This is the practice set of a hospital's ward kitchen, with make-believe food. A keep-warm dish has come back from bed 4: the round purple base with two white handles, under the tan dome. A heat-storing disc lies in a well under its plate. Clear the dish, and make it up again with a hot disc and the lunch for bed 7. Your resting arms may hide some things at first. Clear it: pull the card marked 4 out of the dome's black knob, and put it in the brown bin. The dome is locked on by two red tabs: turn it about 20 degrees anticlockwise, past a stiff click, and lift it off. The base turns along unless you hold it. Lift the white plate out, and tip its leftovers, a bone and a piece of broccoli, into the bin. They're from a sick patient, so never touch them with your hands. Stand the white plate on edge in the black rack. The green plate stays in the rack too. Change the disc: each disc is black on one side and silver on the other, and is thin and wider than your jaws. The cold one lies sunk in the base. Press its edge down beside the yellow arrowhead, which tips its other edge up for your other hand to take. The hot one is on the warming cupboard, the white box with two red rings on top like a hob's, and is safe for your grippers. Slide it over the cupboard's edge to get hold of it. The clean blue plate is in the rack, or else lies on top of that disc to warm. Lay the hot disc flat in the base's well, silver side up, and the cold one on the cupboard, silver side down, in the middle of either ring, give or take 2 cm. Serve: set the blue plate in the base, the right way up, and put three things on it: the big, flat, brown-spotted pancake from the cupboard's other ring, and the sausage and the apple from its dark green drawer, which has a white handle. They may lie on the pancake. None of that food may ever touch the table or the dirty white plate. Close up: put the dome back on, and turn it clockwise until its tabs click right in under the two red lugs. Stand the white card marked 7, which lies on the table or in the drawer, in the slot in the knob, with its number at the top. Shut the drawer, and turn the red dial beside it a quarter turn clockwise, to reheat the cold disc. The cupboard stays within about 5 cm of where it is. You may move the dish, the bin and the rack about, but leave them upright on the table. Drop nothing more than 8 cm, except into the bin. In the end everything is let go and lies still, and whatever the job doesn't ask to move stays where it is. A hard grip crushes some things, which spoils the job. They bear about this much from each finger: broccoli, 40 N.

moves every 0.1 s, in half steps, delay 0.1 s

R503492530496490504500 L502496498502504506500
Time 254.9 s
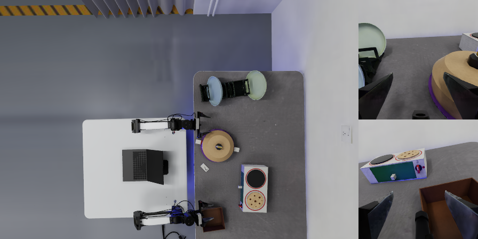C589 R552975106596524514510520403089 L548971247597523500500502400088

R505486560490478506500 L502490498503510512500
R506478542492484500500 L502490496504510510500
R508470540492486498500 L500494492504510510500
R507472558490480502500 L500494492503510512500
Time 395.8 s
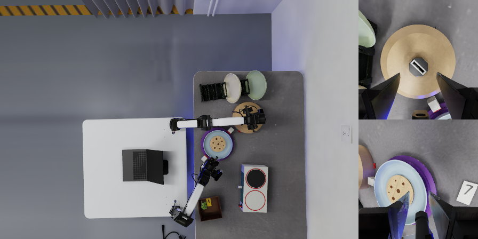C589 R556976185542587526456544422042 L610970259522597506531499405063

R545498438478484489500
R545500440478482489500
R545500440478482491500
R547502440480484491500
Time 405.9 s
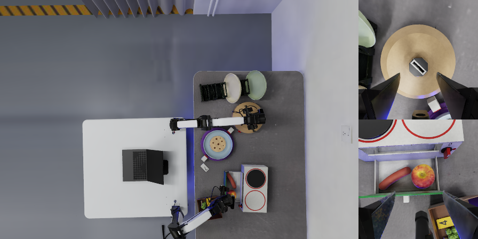C589 R575969132543590502494505400081 L610970259522597506531499405063

R514504495503494512500
R506512496503494512500
R504516498505494514500
R506518494505496514500
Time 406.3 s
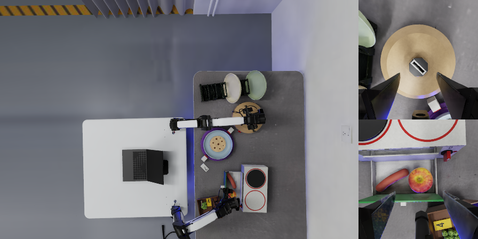C589 R579971130535593505496506400081 L610970259522597506531499405063

R504516498505496512500
R502514500504494510500
R502512500504494510500
R504512498504496510500
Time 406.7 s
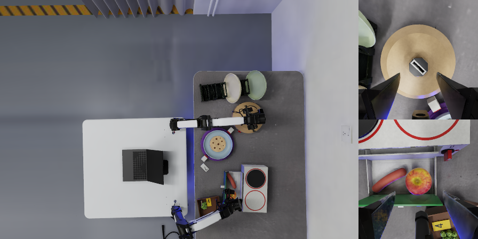C589 R581974128528596507497508400081 L610970259522597506531499405063

R502512498506496510500
R498508502504496508500
R496504504504496504500
R496502506
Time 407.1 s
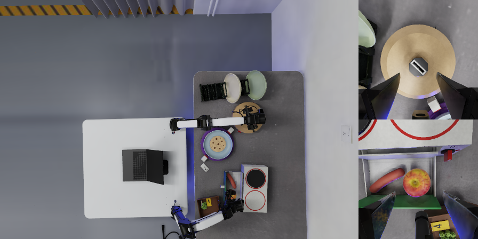C589 R581975127525597508496509400081 L610970259522597506531499405063

R496502506
R496502506
R496502504
R498502502
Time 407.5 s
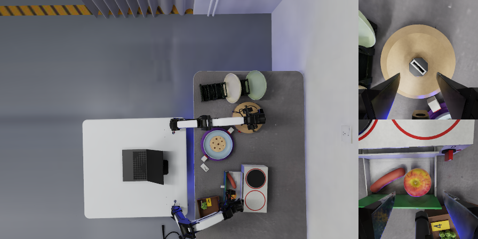C589 R581975128525597509497510400081 L610970259522597506531499405063

hold
hold
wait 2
R504522502
R510542504
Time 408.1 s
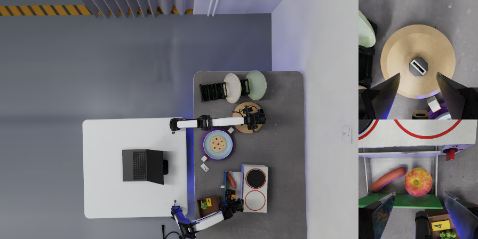C589 R581976128524597509498510401081 L610970259522597506531499405063

R510534504
R512528505
R512528505
R510524504
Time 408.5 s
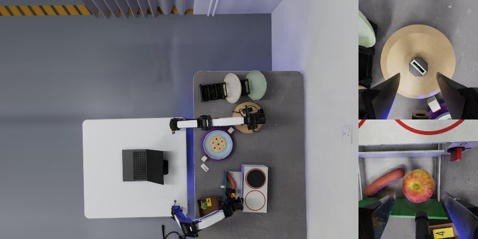C589 R582983129524597509498510401081 L610970259522597506531499405063

R508518502
R508518502
R508520502
R506512502
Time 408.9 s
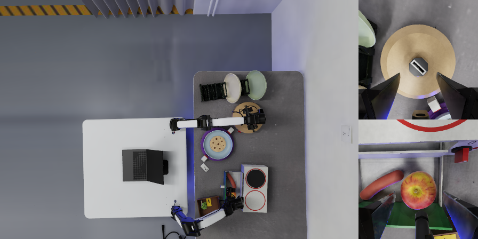C589 R583987129524597509498510401081 L610970259522597506531499405063

R506510502
R506514502
R506518502
R506514502
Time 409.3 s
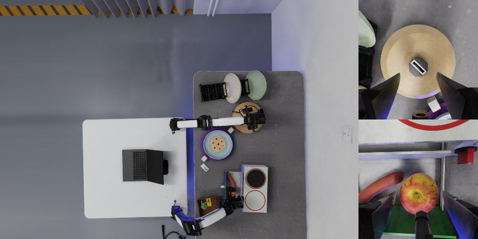C589 R584990129524597509498510401081 L610970259522597506531499405063

R504508502
R502504500
R502502500500500500460
R502502500500500500460
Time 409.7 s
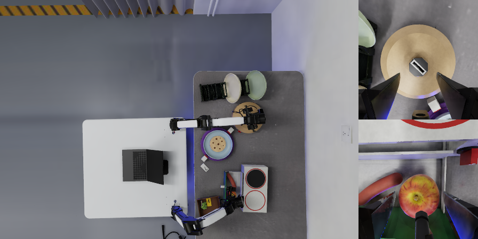C589 R585990129524597509498510401068 L610970259522597506531499405063

R502500500500500500460
R502500500500500500460
R500500500500500500460
R502500500500500500460
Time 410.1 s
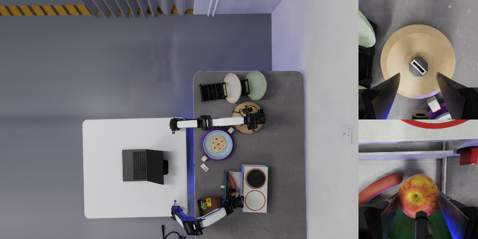C589 R585990129524597509498510401064 L610970259522597506531499405063

hold
hold
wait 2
R498470500
R498440500
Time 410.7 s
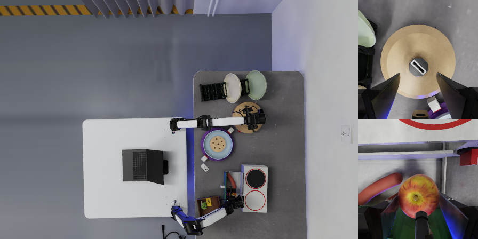C589 R585990129523597509498510401064 L610970259522597506531499405063

R502416510
R501412520498498498490
R496434542498496498490
R496456556498496498490
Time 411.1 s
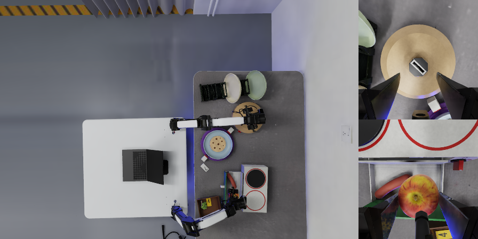C589 R586975133525596510500510401064 L610970259522597506531499405063

R497466564498496498490
R498478538
R496482540498496498490
R496484552498494496490
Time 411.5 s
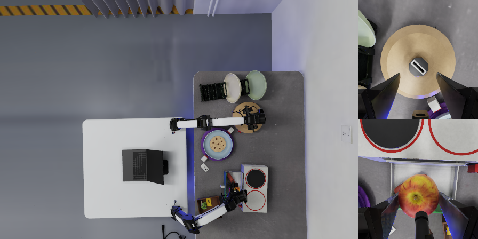C589 R586969144526596511504510401064 L610970259522597506531499405063

R493480572500490496490
R494484548
R494490544498496496490
R492492554498494496490
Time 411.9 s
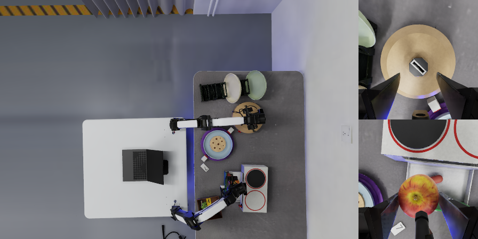C589 R585967155527595513511510401064 L610970259522597506531499405063

R487492573500490496490
R490494546500494498490
R490496544500494496490
R490498554500492496490
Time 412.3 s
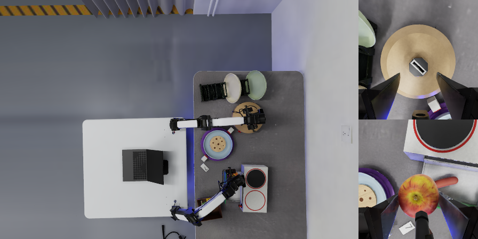C589 R583966167528595515517511402064 L610970259522597506531499405063

R483498573500488496490
R488498550500492496490
R490500544500492496490
R490502554502490496490
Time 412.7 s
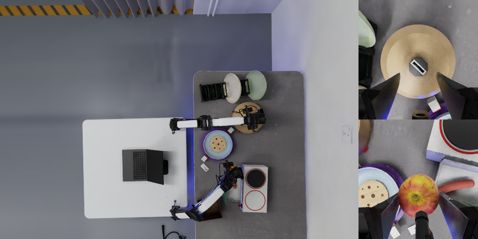C589 R580967178528594519525512404064 L610970259522597506531499405063

R481506571502486496490
R486504549502490496490
R488504548502490496490
R487506558502488496490
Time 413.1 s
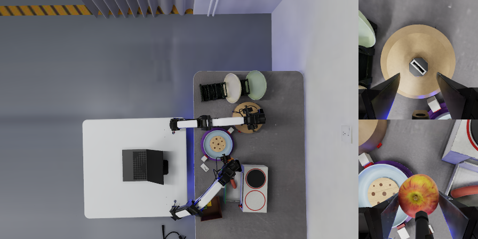C589 R578968189528593522533512406064 L610970259522597506531499405063

R479512573502484496490
R482508549502488498490
R484508545502486498490
R483510557504484496490
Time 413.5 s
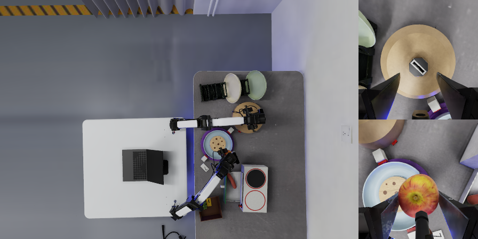C589 R574970200527593526541513410064 L610970259522597506531499405063

R473518571504478496490
R478512551504484498490
R484512543504484498490
R488514544504482496490
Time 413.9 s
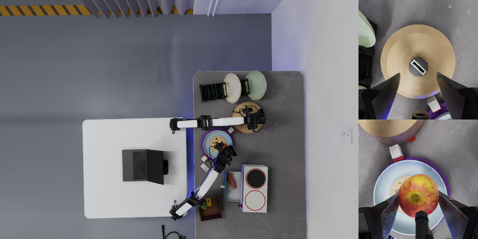C589 R570974209524592530551514415064 L610970259522597506531499405063

R482518547504480496490
R480512539504482498490
R491512528504488498490
R497518516502492498490
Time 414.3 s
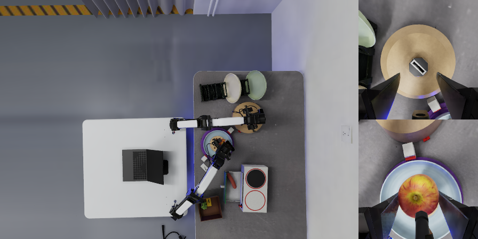C589 R567977217521591534560515422064 L610970259522597506531499405063

R497522512
R496520510500496502490
R496516508
R498514506498498500490
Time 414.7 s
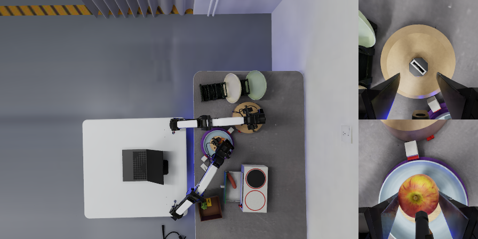C589 R567981218520592535562515423064 L610970259522597506531499405063

R500514504
R500516504498500500490
R500512502
R500506502
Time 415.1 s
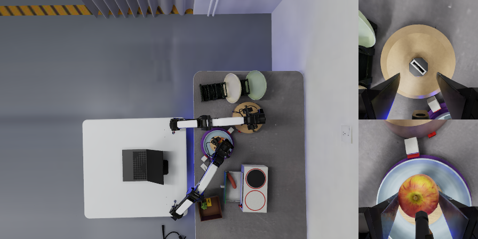C589 R566983218519592534562515423064 L610970259522597506531499405063

hold
hold
hold
R500500502500500500517
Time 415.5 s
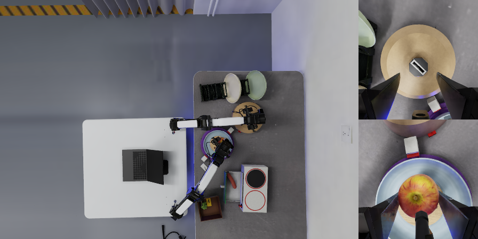C589 R566984218519592534562515423064 L610970259522597506531499405063

R502500500500500500517
R502500500500500500514
hold
hold
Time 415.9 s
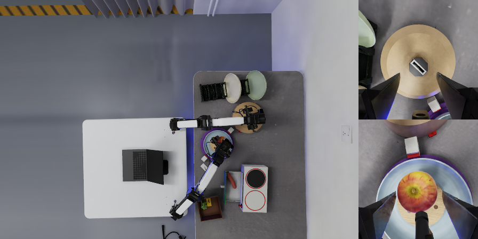C589 R566984218520592534562515423079 L610970259522597506531499405063

hold
hold
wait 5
R492476490 L502508500
R487450481 L504516500
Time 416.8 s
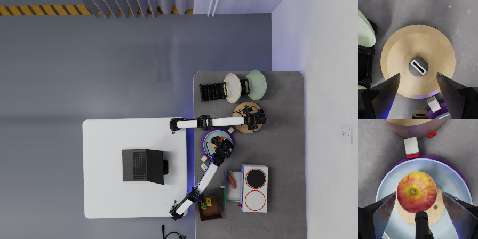C589 R566983218519592533562515423079 L610970259522597506531499405063

R487440479 L506520500
R489446481 L508518500
R487468471496488500500 L508516502
R488480461494476500500 L506518502
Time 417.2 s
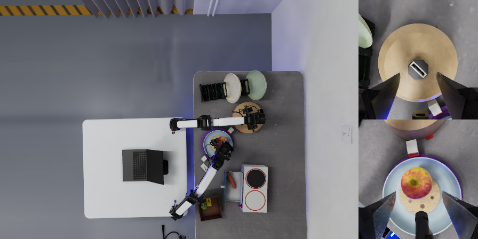C589 R564974214519592533564514424079 L611974259522597506531499405063

R490484450494464498500 L506518502
R495486442494460498500 L506514500
R499484442494456498500 L506512500
R503484442494456498500 L504514502
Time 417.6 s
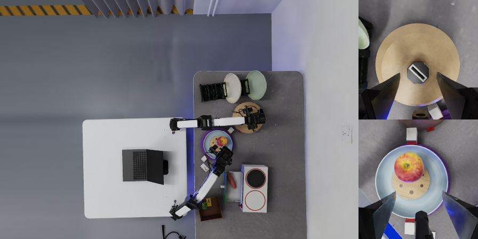C589 R564971203513594533579510440079 L612977259522597506531499405063

R505488436492456498465 L504514502
R507490432490456498465 L504512502
R513492431490456498478 L504512500
R515492429490456500495 L504512500
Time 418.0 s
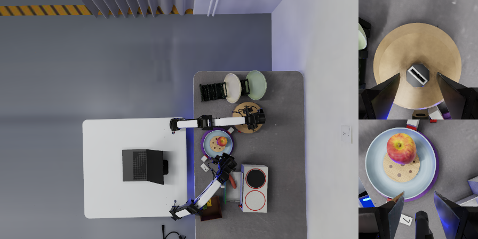C589 R567969192507595529591506459047 L612979259522597506531499405063

R508494454494470500500 L504508500
R510494456496470500500 L502508502
R516492451496464498500 L502508502
R516492455496472500500 L502508500
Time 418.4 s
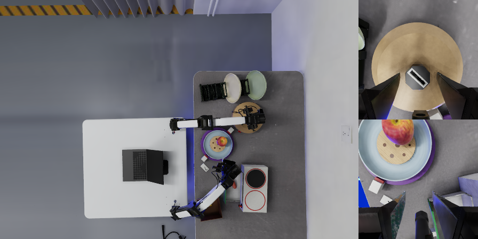C589 R571969181502597525598503478045 L612980259522597506531499405063

R520494453494472500500 L504504500
R520498449492468500500
R518502453494474500500
R522504451492472498500 L500500500500500498460
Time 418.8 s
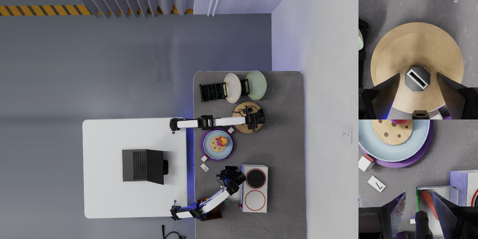C589 R576968171500598520600501495045 L613981259522597506531499405063

R528506449492466498500 L500500500500500498460
R524506455492472500500 L500498500500500498460
R526510451490472498500 L502494500500500498460
R524512453490468496500 L502494500500500498460
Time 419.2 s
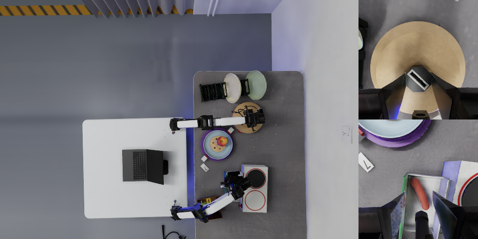C589 R583970162500599515599498512045 L613982260522597506531499405040

R518510463492474498500 L502496500500500498460
R513516469492474498500 L502496500
R509520476490472498500 L502496500
R507522478490474498500 L502496500
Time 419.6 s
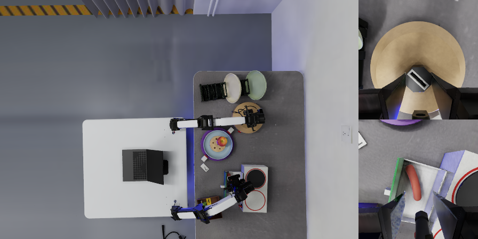C589 R587972154501600509596497529045 L612982260522597506531499405040

R498522490492480498500 L502496500
R490522500496484498500
R488516505498486498500
R490510508498488498500
